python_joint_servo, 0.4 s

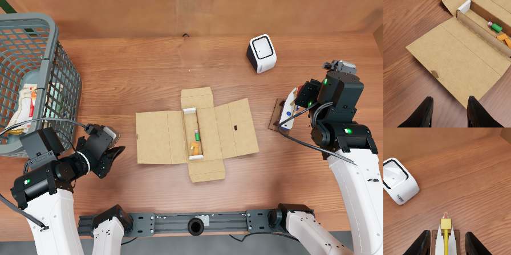R joints -5 68 57 -26 17 12, 361 -328 250, 76 -35 -55, -41 -91 0, 28. L joints 28 54 48 -61 40 57, 216 236 190, 54 -45 -71, -64 -77 0, 27. Camera 60 30 793, 33 -1 -95, -3 -100 0
right.servo_j([-0.086, 1.186, 0.990, -0.461, 0.293, 0.213])
right.gripper.move(0.028)
left.servo_j([0.490, 0.951, 0.832, -1.073, 0.695, 1.000])
left.gripper.move(0.027)

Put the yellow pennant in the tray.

right.servo_j([-0.107, 1.253, 0.983, -0.402, 0.264, 0.209])
right.gripper.move(0.030)
left.gripper.move(0.028)
